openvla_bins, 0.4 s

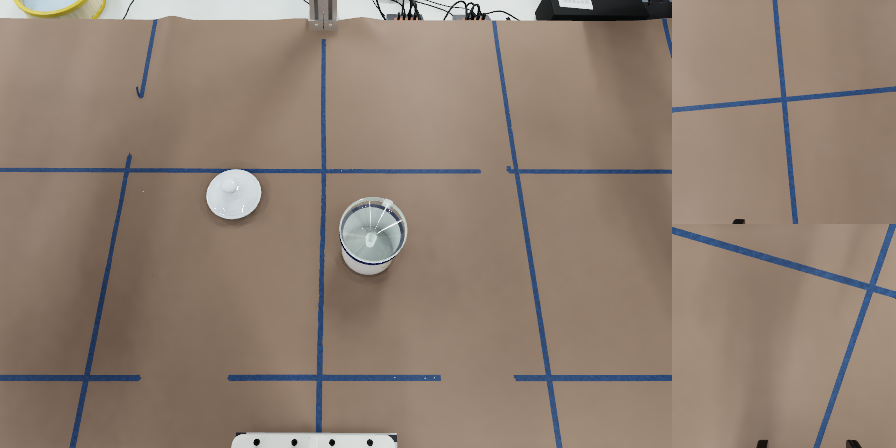R 701 -40 637, 1 48 88, 96 -25 13, 57. L -825 -79 581, -3 27 96, 99 13 -1, 60. Camera 785, 1 -35 -94

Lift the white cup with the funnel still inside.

41 121 141 134 75 67 137 222 131 124 124 128 123 85
